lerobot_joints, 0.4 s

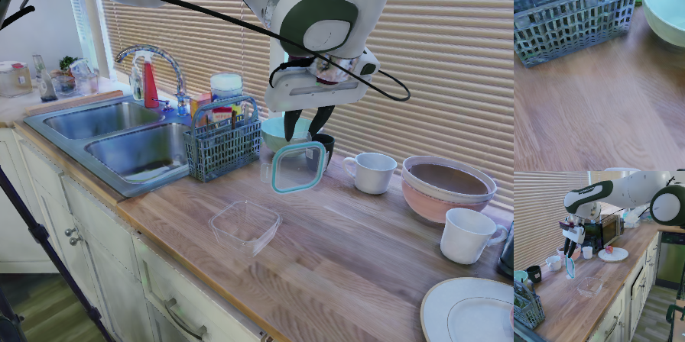R joints -17 21 3 -85 26 111 -40, 696 -86 209, 20 39 -90, 89 -46 0, 49. Camera 134 -432 465, 68 56 -47, 64 -77 1
{"j1.pos": -17.1, "j2.pos": 20.9, "j3.pos": 2.8, "j4.pos": -85.2, "j5.pos": 25.7, "j6.pos": 111.5, "j7.pos": -39.6, "grip.pos": 57}

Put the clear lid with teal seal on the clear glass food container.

{"j1.pos": -17.3, "j2.pos": 20.4, "j3.pos": 2.8, "j4.pos": -85.6, "j5.pos": 25.7, "j6.pos": 111.2, "j7.pos": -39.7, "grip.pos": 50}
